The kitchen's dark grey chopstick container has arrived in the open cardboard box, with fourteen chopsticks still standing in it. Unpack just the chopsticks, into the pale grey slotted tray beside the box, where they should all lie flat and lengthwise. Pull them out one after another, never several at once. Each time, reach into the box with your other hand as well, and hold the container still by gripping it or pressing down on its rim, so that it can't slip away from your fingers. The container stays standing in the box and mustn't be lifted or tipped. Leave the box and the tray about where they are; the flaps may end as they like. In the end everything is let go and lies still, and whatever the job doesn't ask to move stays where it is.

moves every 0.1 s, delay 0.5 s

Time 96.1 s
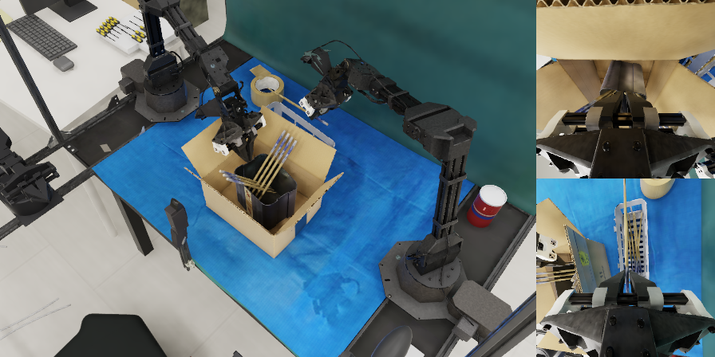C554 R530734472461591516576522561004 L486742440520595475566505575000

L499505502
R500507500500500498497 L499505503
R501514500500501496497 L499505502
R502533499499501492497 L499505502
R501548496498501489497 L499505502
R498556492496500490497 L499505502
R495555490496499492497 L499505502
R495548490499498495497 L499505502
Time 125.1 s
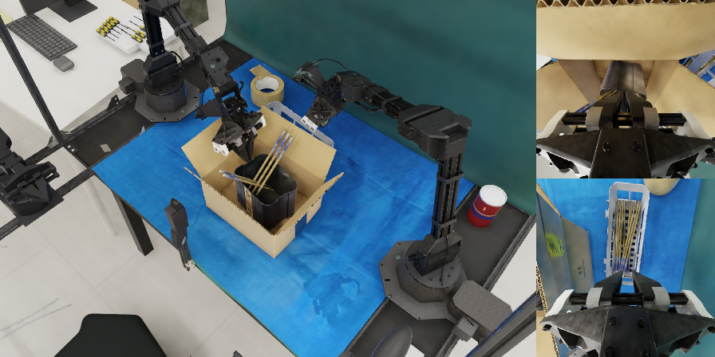C554 R534741473475594522562498578015 L486742440520595475566505575000

R482464470512468483500 L499505503
R480470468512468483500 L499506503
R479481466512468484500 L499505502
R479489464512468484500 L499505502
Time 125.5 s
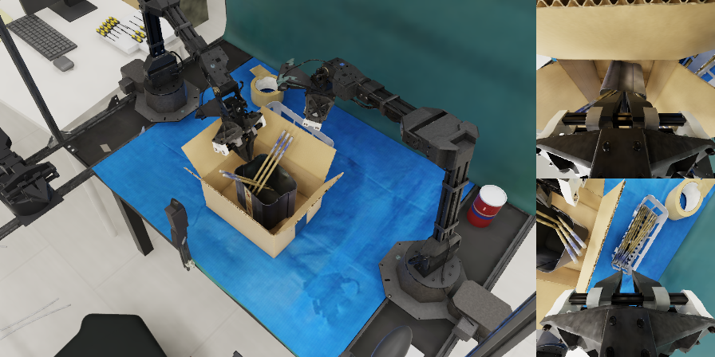C554 R529727464486596524523480595015 L486742440520595475566505575000

R479500464511469482500 L499505503
R479506464511469482500 L499505502
R481511469510471484500 L499505502
R482513474510473485500 L499505502
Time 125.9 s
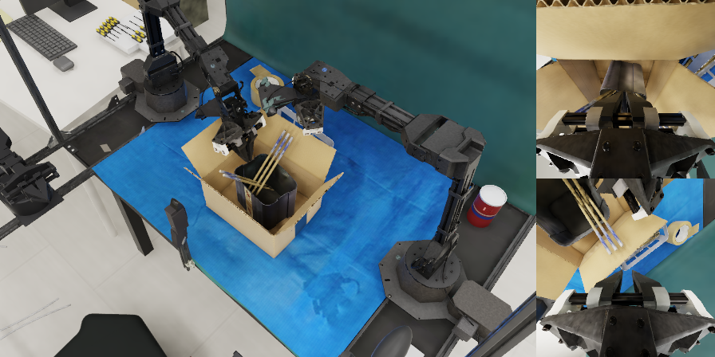C554 R522717453495594532478467592015 L486742440520595475566505575000

R488520488508480489500 L499505502
R492525499506485492500 L499505502
R497525507503493495500 L499505502
R500521510501497496500 L499505502
